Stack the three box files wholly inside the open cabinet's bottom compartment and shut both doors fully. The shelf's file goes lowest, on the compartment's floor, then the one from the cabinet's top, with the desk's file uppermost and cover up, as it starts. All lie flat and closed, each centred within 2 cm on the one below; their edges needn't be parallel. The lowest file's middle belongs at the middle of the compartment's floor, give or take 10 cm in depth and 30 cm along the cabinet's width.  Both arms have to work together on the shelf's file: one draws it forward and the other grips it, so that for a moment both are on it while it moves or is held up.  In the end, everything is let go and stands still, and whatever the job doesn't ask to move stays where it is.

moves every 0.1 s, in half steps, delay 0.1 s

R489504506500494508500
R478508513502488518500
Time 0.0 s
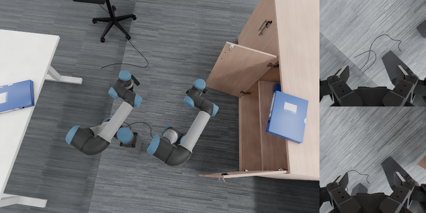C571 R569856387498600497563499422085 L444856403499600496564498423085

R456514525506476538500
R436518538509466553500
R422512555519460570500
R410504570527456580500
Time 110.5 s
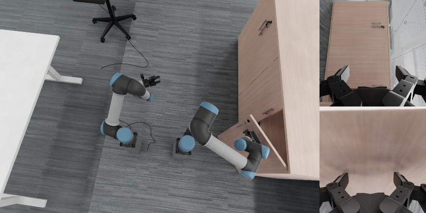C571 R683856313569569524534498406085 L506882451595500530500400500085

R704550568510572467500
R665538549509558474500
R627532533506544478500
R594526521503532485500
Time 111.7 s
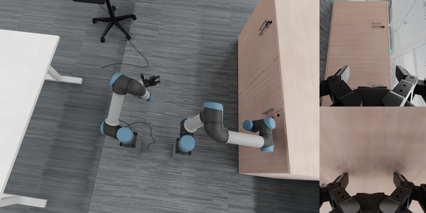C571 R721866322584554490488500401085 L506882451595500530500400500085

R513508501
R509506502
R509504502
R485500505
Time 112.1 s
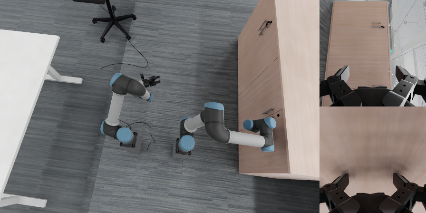C571 R723866321584554489487500401085 L506882451595500530500400500085

R463498508
R417490513
R373484520
R344478524
R328476526
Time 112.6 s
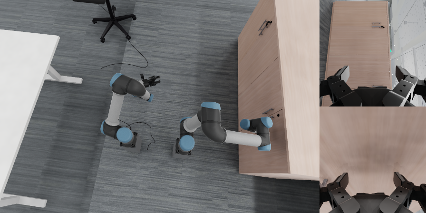C571 R715865323584553488486500401084 L506882451595500530500400500085

R348480523
R371486521
R411494514
R445498509
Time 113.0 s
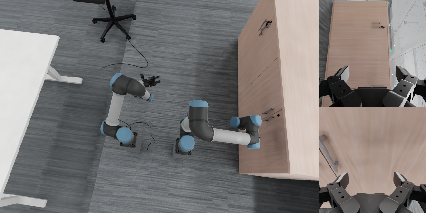C571 R697862325584553488486500401084 L506882451595500530500400500085

R469502506
R483504506
R491504504
R495506503
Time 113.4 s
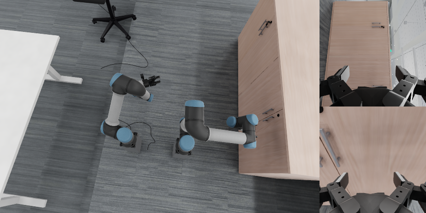C571 R692861326584553488486500401084 L506882451595500530500400500085

R496504503
R498504502
hold
hold
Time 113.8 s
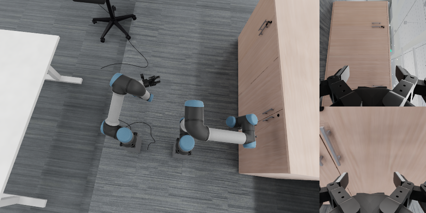C571 R691862326584553489487500401084 L506882451595500530500400500085

hold
hold
hold
hold
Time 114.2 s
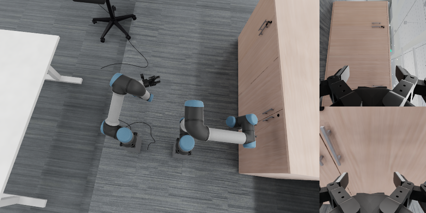C571 R691862326584553489487500401084 L506882451595500530500400500085

hold
hold
hold
hold
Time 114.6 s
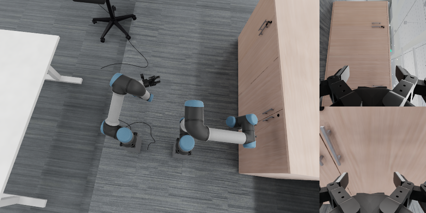C571 R691862326584553489487500401084 L506882451595500530500400500085

hold
hold
hold
hold
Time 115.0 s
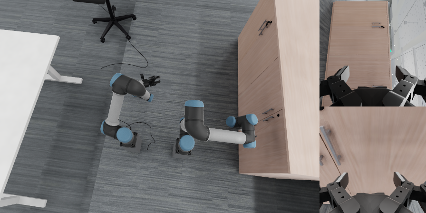C571 R691862326584553489487500401084 L506882451595500530500400500085

done
